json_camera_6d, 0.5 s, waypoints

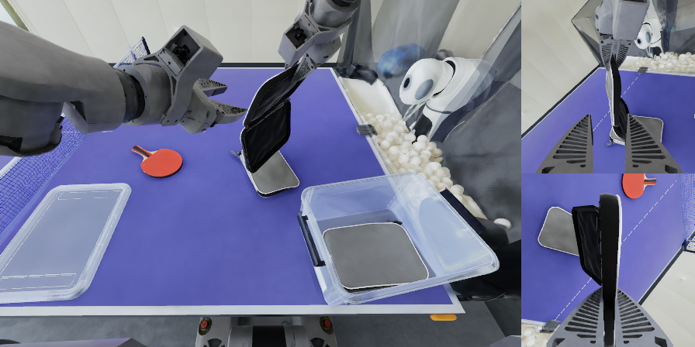R 84 -264 561, -17 8 98, -65 -76 -5, 15. L -63 -158 457, 39 -28 88, 65 76 -4, 59. Base. Head 0 48. Camera 650, 0 -66 -75
{"right": {"position": [0.084, -0.264, 0.561], "rotation": [-0.738, 0.649, -0.184, -0.652, -0.756, -0.054], "gripper": 0.015}, "left": {"position": [-0.063, -0.158, 0.457], "rotation": [0.656, -0.585, -0.476, 0.647, 0.761, -0.044], "gripper": 0.059}, "base": [0.000, 0.000, 0.000], "head": [-0.002, 0.846]}

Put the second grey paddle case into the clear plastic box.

{"right": {"position": [0.078, -0.249, 0.544], "rotation": [-0.772, 0.620, -0.137, -0.627, -0.779, 0.012], "gripper": 0.000}, "left": {"position": [-0.043, -0.165, 0.437], "rotation": [0.632, -0.547, -0.549, 0.639, 0.768, -0.030], "gripper": 0.060}, "base": [0.000, 0.000, 0.000], "head": [-0.001, 0.843]}
